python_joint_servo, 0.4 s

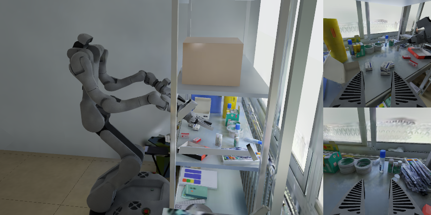R joints -61 1 -3 -84 0 -45 1, 559 -180 105, 88 7 -47, 7 -100 0, 70. L joints 90 24 -6 -121 -11 45 -35, 359 163 137, 76 -51 -41, -56 -83 0, 78. Base. Camera 402 -1843 828, -9 94 -34, 100 9 0
right.servo_j([-1.060, 0.021, -0.055, -1.466, -0.005, -0.794, 0.018])
right.gripper.move(0.070)
left.servo_j([1.579, 0.411, -0.108, -2.106, -0.197, 0.787, -0.615])
left.gripper.move(0.078)
base.move(0.000, 0.000, 0.000)

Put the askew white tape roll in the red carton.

left.gripper.move(0.080)
base.move(0.019, 0.007, 0.000)
